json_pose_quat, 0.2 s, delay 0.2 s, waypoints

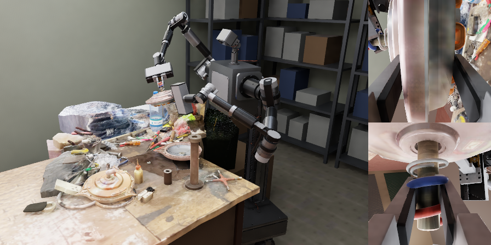R 481 74 447, 19 89 -41, -92 31 25, 14. L 454 167 396, 17 -96 -24, -20 21 -96, 31. Camera 952 1739 866, -32 -88 -34, -94 34 0
{"right": {"position": [0.481, 0.074, 0.447], "rotation": [0.368, -0.433, 0.721, 0.397], "gripper": 0.014}, "left": {"position": [0.454, 0.167, 0.396], "rotation": [0.003, -0.134, 0.776, -0.616], "gripper": 0.031}}

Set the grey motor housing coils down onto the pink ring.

{"right": {"position": [0.482, 0.071, 0.454], "rotation": [0.373, -0.479, 0.702, 0.373], "gripper": 0.000}, "left": {"position": [0.460, 0.161, 0.394], "rotation": [0.016, -0.117, 0.754, -0.646], "gripper": 0.000}}
